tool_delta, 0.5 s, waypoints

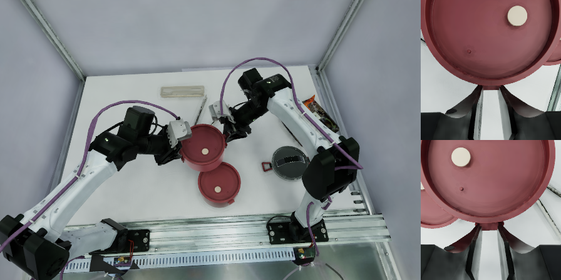R 45 682 375, -70 67 -23, -32 0 95, 21. L -109 686 320, 70 67 26, 34 1 -94, 21. Camera 876, -1 88 47, 100 1 0

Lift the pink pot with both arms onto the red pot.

R500493498501503502479 L502503504497501500479
